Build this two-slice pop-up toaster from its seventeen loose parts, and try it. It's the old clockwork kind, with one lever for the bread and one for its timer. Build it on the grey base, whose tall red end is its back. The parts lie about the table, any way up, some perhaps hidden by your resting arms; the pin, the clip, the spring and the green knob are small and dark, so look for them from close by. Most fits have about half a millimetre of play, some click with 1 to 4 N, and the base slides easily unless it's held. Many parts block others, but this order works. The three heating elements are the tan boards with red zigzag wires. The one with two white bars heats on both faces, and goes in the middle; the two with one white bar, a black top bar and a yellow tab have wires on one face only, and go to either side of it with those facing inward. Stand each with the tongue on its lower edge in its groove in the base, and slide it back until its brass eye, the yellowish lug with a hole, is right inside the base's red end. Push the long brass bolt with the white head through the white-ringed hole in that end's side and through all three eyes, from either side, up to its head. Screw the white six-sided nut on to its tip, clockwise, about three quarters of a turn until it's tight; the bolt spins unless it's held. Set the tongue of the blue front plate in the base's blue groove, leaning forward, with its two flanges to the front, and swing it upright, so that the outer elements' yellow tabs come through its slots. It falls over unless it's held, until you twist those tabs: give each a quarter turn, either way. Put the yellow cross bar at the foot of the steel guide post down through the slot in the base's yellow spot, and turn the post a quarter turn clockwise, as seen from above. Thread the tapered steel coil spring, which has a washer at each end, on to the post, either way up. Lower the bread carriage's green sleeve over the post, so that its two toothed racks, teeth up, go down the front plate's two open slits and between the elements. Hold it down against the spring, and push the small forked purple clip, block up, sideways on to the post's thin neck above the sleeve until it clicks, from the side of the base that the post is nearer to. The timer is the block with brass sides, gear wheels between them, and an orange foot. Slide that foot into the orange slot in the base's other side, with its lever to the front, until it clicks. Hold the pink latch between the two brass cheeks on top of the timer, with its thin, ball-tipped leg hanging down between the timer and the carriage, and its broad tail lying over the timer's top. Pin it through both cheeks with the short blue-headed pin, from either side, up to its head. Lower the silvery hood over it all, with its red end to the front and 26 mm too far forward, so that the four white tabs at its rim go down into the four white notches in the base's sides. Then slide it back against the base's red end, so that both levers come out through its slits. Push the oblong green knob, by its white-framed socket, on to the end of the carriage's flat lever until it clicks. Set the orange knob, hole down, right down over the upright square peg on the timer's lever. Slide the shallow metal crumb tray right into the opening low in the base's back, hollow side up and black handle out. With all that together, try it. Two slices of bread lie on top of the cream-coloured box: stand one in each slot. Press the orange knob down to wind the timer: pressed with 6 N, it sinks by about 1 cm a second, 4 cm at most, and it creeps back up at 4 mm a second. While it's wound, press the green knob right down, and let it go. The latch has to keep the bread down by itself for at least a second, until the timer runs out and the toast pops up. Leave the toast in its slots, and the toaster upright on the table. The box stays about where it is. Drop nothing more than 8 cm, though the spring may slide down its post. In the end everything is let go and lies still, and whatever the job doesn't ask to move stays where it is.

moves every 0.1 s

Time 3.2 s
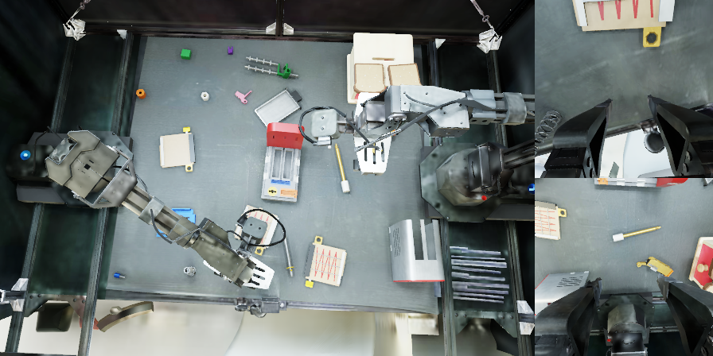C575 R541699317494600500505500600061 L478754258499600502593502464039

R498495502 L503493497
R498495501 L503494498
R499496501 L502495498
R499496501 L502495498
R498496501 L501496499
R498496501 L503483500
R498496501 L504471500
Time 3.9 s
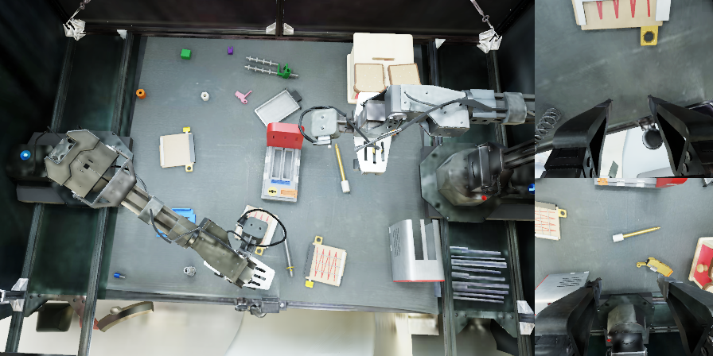C575 R541699317493600500505500600061 L478753257499600502593502464039

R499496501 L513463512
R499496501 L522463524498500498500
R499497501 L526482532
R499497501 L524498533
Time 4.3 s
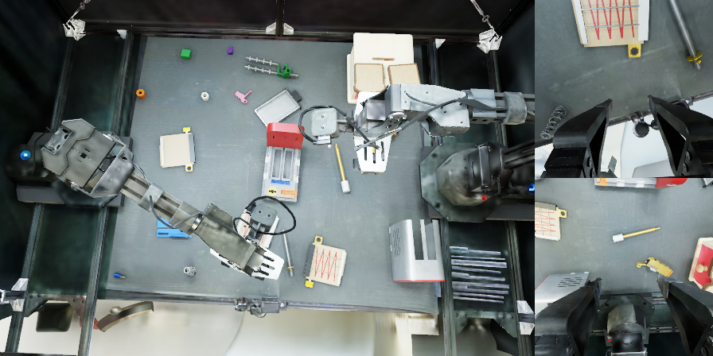C575 R541699317493600500505500600061 L484743264500600501593500464039

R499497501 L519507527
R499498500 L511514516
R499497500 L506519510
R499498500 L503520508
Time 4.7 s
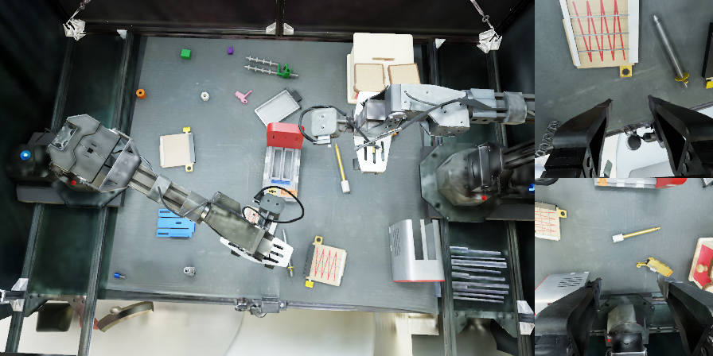C575 R541699317493600500505500600061 L488744268502600499594498465039

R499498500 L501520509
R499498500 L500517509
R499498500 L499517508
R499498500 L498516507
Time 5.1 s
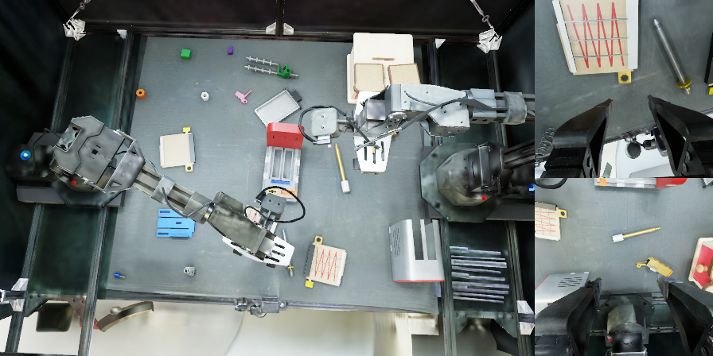C575 R541699317493600500505500600061 L489748269502600499593497465039

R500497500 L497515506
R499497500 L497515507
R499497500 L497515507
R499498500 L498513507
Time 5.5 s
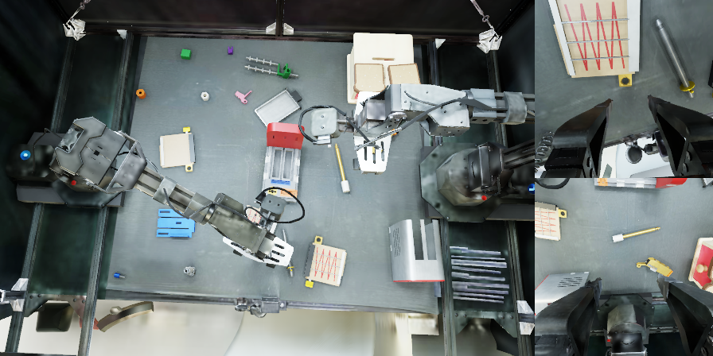C575 R541699317493600500505500600061 L489750269502600499593497464039

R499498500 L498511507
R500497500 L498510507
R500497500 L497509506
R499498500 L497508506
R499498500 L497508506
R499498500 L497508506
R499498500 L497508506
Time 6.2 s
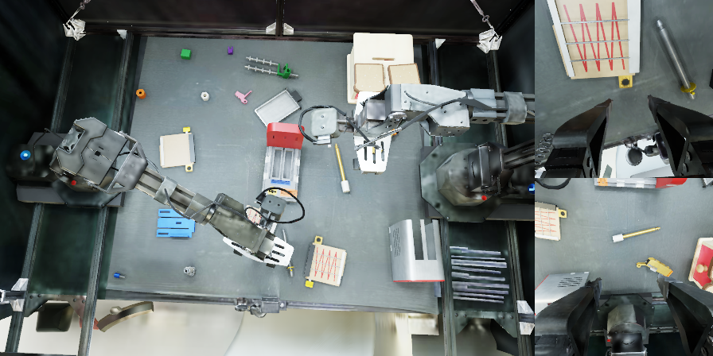C575 R541699317493600500505500600061 L489751269502600499593498464039

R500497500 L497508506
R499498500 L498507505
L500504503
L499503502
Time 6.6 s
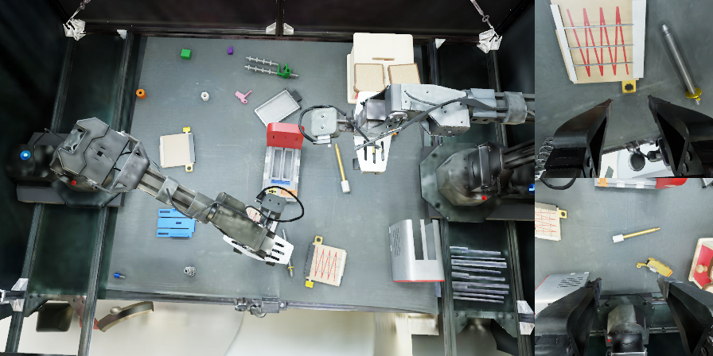C575 R541699317493600500505500600061 L489753270501600500593499465039

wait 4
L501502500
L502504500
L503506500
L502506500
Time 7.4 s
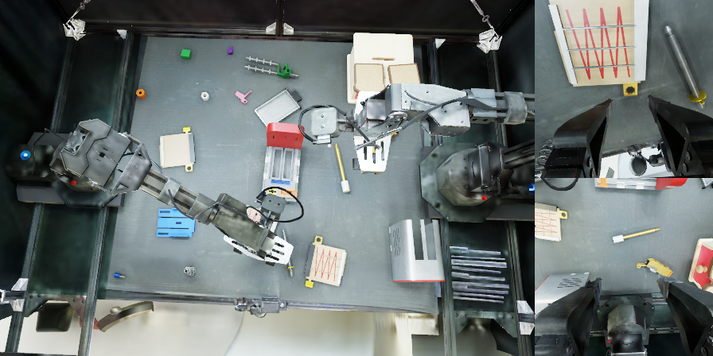C575 R540699317492600500505500600061 L489755270500600500593500464039

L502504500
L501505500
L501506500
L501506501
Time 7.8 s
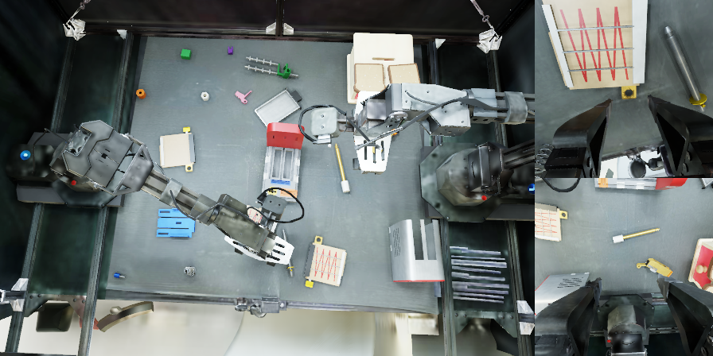C575 R540698317492600500505500600061 L489756270501600500593499464039

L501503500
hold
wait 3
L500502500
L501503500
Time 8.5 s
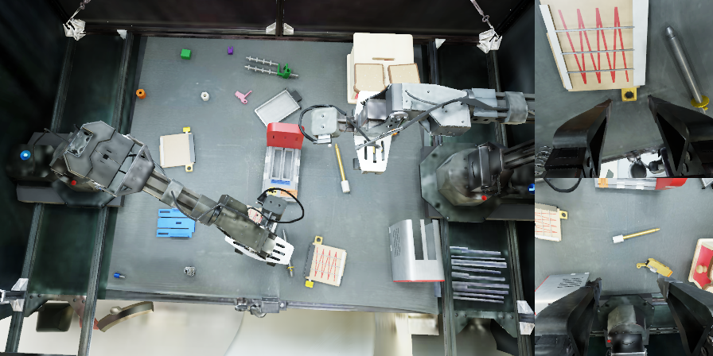C575 R540698317492600500505500600061 L489757270501600500593500464039

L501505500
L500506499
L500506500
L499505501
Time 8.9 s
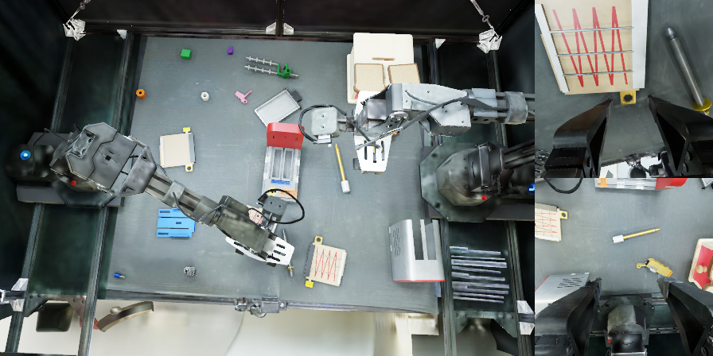C575 R540698317492600500505500600061 L490759270501600500593499464039

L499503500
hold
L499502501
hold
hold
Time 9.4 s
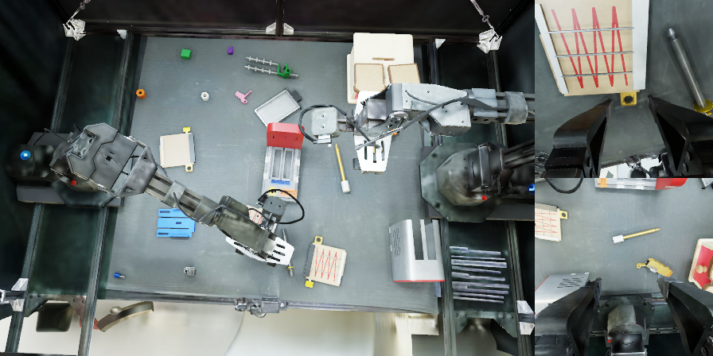C575 R540698317492600500505500600061 L489759270501600500593499464039

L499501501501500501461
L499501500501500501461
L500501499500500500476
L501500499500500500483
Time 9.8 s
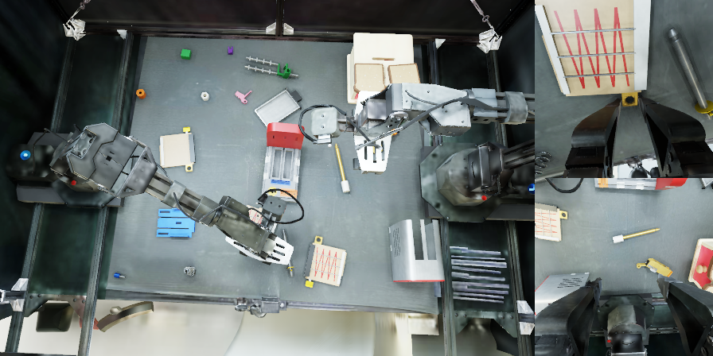C575 R540698317492600500505500600061 L489759270500600501593500464018

L500501499500500500483
L501500499500500500483
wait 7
R510494506496505504500 L502488500
R520487511493509507500 L503473500
